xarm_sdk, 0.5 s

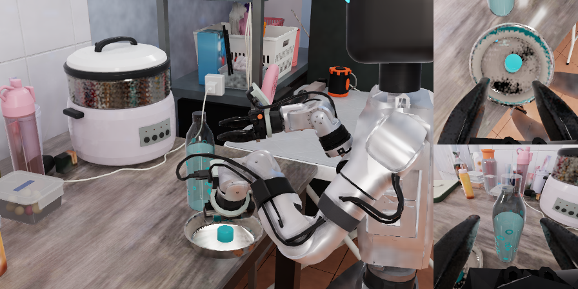R 345 -157 201, 95 28 -16, 29 -96 -1, 77. L 288 26 87, 26 -53 -81, -89 -45 1, 55. Camera 49 831 597, 28 -88 -39, -95 -30 -1
right.set_servo_cartesian([344.7, -156.9, 201.2, -177.9, -80.7, 14.6])
right.set_gripper_position(840)
left.set_servo_cartesian([287.9, 25.8, 86.8, 179.5, -36.1, -62.8])
left.set_gripper_position(602)

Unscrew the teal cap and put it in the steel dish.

right.set_servo_cartesian([332.5, -162.4, 206.5, -178.3, -79.8, 14.6])
right.set_gripper_position(850)
left.set_servo_cartesian([287.5, 46.6, 109.8, 179.1, -40.6, -62.2])
left.set_gripper_position(615)
